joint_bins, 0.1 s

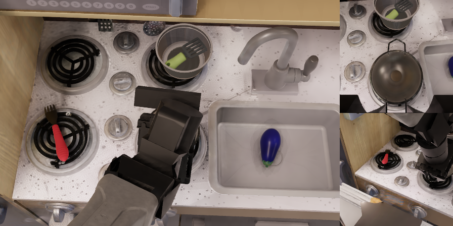R joints -23 85 41 -10 -10 -15, 306 -109 65, 60 -6 -80, -9 -100 1, 33. Camera 70 -128 798, 41 2 -91, 5 -100 0

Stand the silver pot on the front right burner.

128 128 128 128 128 128 0
